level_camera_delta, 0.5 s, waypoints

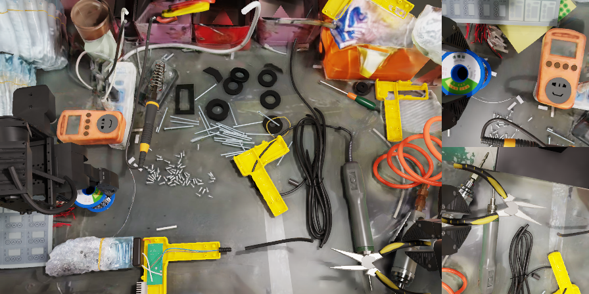R 314 617 62, -20 98 7, -11 -10 99, 16. L -231 645 157, -1 100 3, 99 0 16, 57. Camera 749, 0 94 35, 100 0 0

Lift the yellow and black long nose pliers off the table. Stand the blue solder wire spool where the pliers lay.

R500500500500500500484 L645494427501568511459
